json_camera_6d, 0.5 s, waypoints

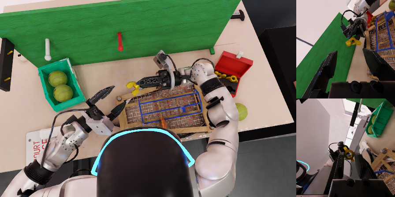R -28 -45 560, -97 15 -19, -19 6 98, 24. L -89 -4 530, 72 -65 26, 42 70 58, 58. Camera 692, 0 -31 -95
{"right": {"position": [-0.028, -0.045, 0.560], "rotation": [-0.163, -0.986, 0.032, -0.187, 0.062, 0.980], "gripper": 0.024}, "left": {"position": [-0.089, -0.004, 0.530], "rotation": [0.556, 0.310, -0.771, 0.418, 0.697, 0.582], "gripper": 0.058}}

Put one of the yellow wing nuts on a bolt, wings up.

{"right": {"position": [-0.039, -0.048, 0.549], "rotation": [-0.167, -0.986, 0.031, -0.270, 0.076, 0.960], "gripper": 0.000}, "left": {"position": [-0.089, -0.004, 0.530], "rotation": [0.555, 0.311, -0.771, 0.419, 0.696, 0.583], "gripper": 0.058}}
